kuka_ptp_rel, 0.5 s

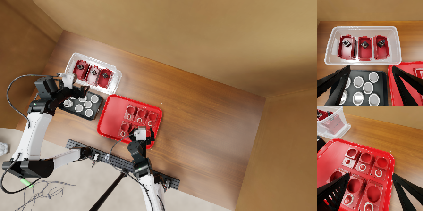R joints 42 69 36 -9 17 13, 282 -57 135, 70 27 -66, 36 -93 0, 93. L joints 23 90 74 -36 13 17, 402 367 197, 64 0 -77, 0 -100 0, 92. Camera 365 -132 944, 10 4 -99, 34 -94 0

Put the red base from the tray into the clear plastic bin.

END
